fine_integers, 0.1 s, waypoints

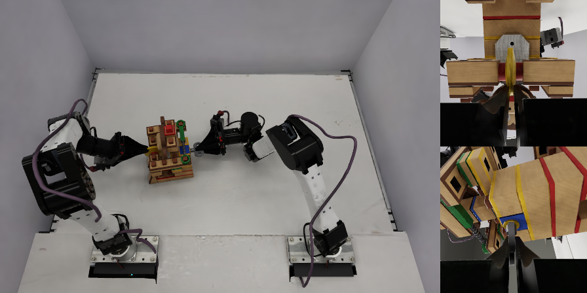R 305 81 113, -17 99 0, -26 -5 -96, 6. L 272 257 162, 13 -75 -64, 99 17 0, 7. Camera -167 21 965, 49 -1 -87, 0 -100 1
30451,8053,11340,-15817,791,3452,634,27211,25694,16213,15294,18194,-7124,740

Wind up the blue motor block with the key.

30486,7976,11403,-15821,796,3492,4630,27098,25648,16236,15305,18206,-7101,0
